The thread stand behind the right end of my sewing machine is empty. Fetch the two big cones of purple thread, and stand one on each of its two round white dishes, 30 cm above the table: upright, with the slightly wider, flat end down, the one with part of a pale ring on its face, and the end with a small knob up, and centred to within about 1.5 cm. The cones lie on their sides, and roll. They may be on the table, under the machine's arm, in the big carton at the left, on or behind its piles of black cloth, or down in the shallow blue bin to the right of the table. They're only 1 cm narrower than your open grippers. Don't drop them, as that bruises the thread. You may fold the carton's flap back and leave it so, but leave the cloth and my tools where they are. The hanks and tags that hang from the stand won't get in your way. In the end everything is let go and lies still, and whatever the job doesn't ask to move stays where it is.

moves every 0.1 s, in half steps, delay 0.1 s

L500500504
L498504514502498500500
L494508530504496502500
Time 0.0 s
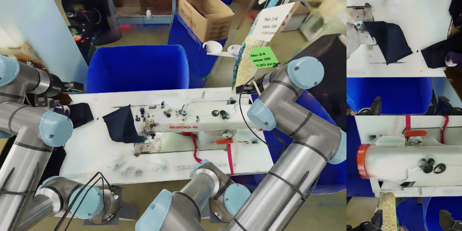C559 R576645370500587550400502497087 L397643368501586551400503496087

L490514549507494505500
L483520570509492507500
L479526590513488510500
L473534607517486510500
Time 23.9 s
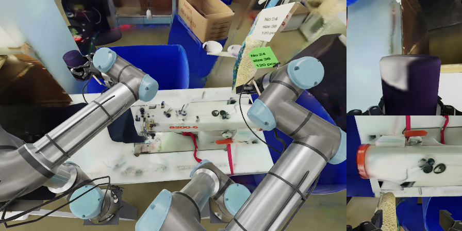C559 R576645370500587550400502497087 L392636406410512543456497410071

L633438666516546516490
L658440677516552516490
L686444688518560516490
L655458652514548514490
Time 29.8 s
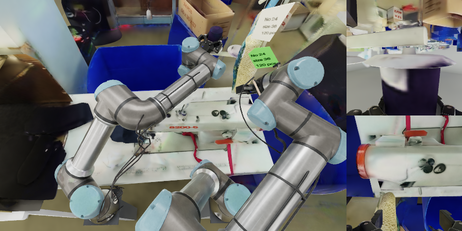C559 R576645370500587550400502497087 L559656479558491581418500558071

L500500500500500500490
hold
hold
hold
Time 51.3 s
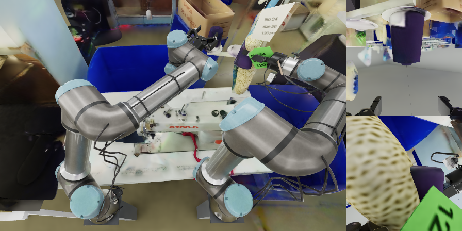C559 R582640432426510566436459435073 L543633457557491581418500558087

R488428613551542512490
R502442617545552508490
R514462619538558503490
R526484616531564496490
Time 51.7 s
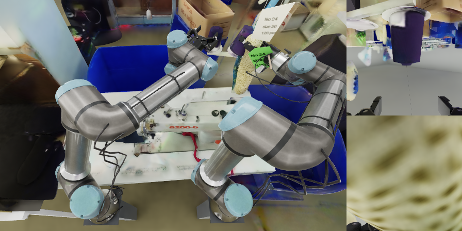C559 R579630445437489577429469437073 L543633457557491581418500558087

R535508609522568489490
R540530600512570481490
R543550590501570476490
R543566576494566471490
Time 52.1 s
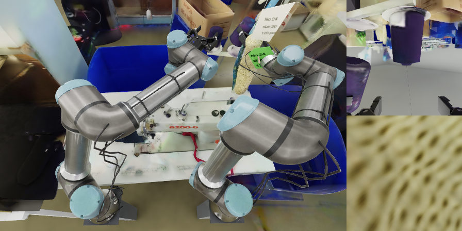C559 R583629459460482590413477456073 L543633457557491581418500558087

R541576561486562468490
R539580547480556467490
R532580534478548467490
R527574524478540469490
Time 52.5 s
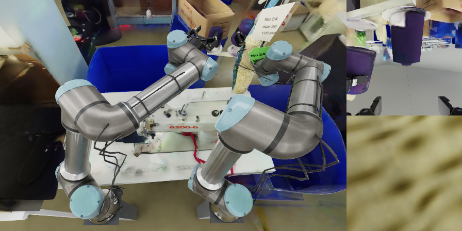C559 R588637467483489598403487482074 L543633457557491581418500558087

R522564517481532473490
R515548510484522480490
R509532505490514487490
R506520503493508493490
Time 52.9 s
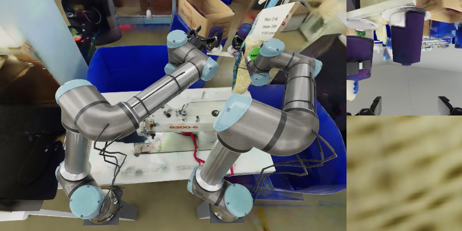C559 R590645469496498600400498496074 L543633457557491581418500558087

R504510502497504496490
R502506502
R502504502
hold
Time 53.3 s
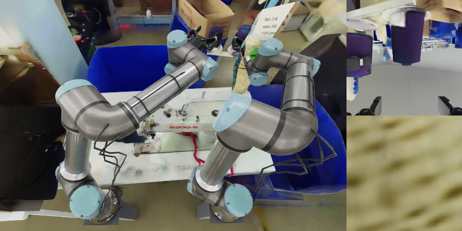C559 R591646469499500600400500499074 L543633457557491581418500558087

hold
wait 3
R498506502
R498512504
R498520504
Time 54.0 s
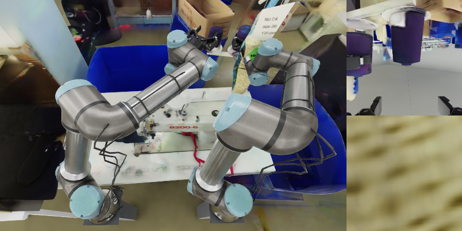C559 R591647469499500600400500499074 L543633457557491581418500558087

R498526504
R498522504
R498522502
R500522502
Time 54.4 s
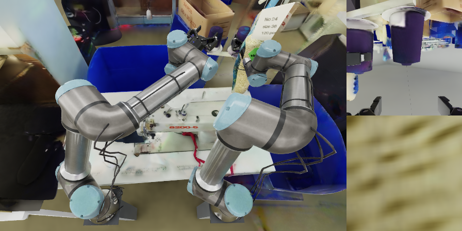C559 R591649470499500600400500499074 L543633457557491581418500558087

R500520500
R500520500
R500520500
R500520500
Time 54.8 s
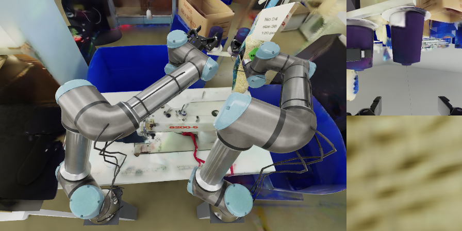C559 R591651470499500600400500499074 L543633457557491581418500558087

R500518500
R500514500
R500514500
R500514500
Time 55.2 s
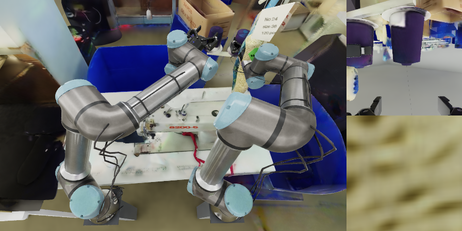C559 R591653470499500600400500499074 L543633457557491581418500558087

R498512498
R498512498
R498512498
R498512498
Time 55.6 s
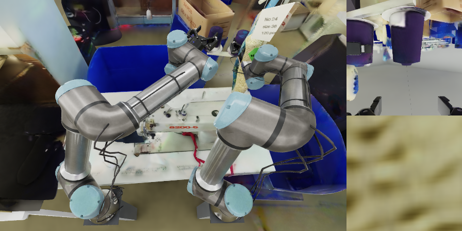C559 R591654470499500600400501499074 L543633457557491581418500558087

R500514498
R500514498
R500500500500500500490
hold
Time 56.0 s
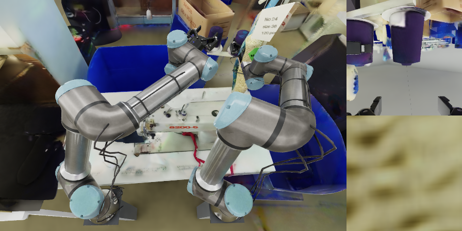C559 R591654470499499600400501499074 L543633457557491581418500558087

hold
hold
R500500500500500500515
R500500500500500500515
R500500500500500500515
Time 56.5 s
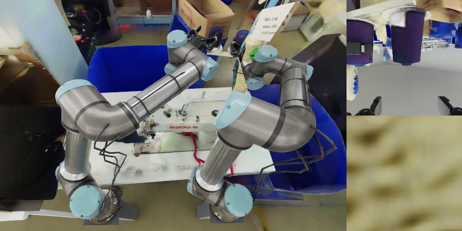C559 R591654470499499600400501499074 L543633457557491581418500558087

R500500500500500500515
R500486484500500500515
R500472468
R501452444
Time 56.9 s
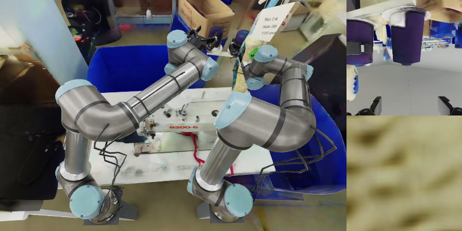C559 R591654470499499600400501499088 L543633457557491581418500558087

R501436426
R501426411
R502420405
R501424409
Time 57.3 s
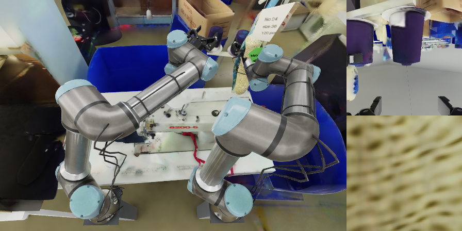C559 R591647462499499600400501499088 L543633457557491581418500558087

R500430415
R500448437
R499466458
R499480476
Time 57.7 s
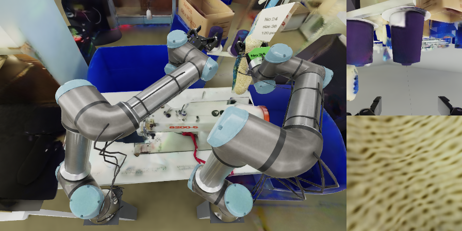C559 R591639453499499600400501499088 L543633457557491581418500558087

R499490488
R501496494
R500498496
hold
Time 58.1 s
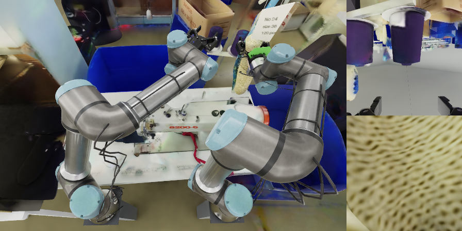C559 R591637450499499600400501499088 L543633457557491581418500558087

hold
hold
hold
hold
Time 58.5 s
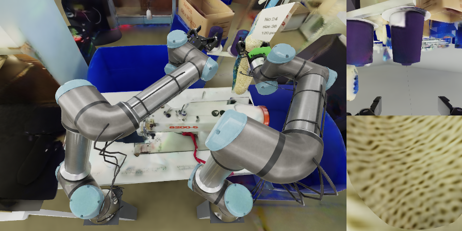C559 R591637450499499600400501499088 L543633457557491581418500558087

hold
hold
hold
hold
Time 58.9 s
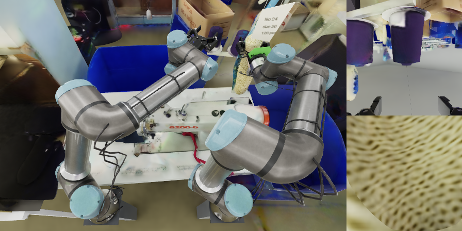C559 R591637450499499600400501499088 L543633457557491581418500558087

hold
hold
hold
hold
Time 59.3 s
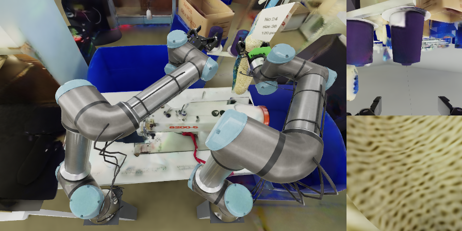C559 R591637450499499600400501499088 L543633457557491581418500558087

done
